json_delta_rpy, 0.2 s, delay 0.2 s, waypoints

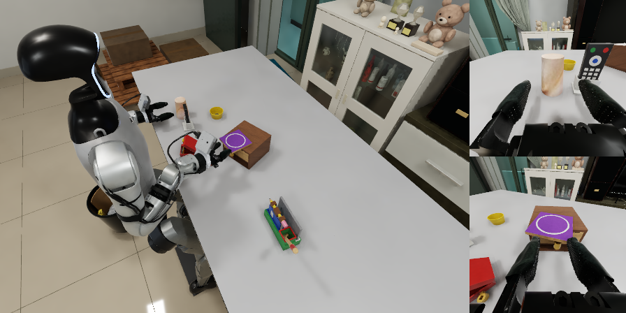R 304 -9 100, 91 35 -23, 36 -93 1, 39. L 214 342 56, 100 -1 -1, -1 -100 0, 71. Camera 63 -555 719, 31 59 -74, 89 -46 0

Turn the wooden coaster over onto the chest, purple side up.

{"right": {"position": {"x": -9.9, "y": -3.5, "z": -2.0}, "rotation": {"roll": -0.2, "pitch": -0.7, "yaw": 0.6}, "grip": 0.52}, "left": {"position": {"x": 0.7, "y": -0.4, "z": -0.1}, "rotation": {"roll": 0.1, "pitch": -0.2, "yaw": -0.7}, "grip": 0.92}}
